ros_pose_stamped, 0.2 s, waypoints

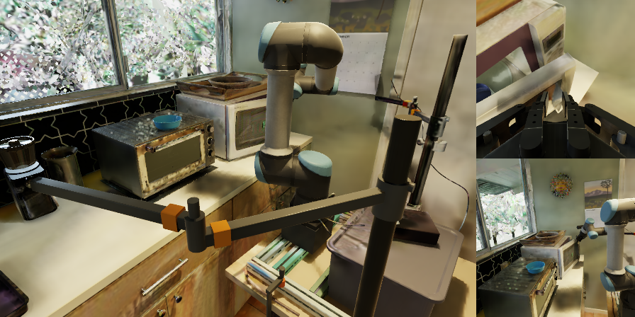R 426 -444 286, 45 -46 -77, -72 -70 0, 22. Camera -422 823 642, 63 -65 -42, -72 -69 0
pose: {position: {x: 0.4262, y: -0.4439, z: 0.2865}, orientation: {x: 0.866, y: -0.365, z: 0.315, w: 0.132}}
gripper: {position: 0.0219}

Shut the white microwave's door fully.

pose: {position: {x: 0.4430, y: -0.4480, z: 0.2868}, orientation: {x: 0.874, y: -0.346, z: 0.318, w: 0.124}}
gripper: {position: 0.0217}
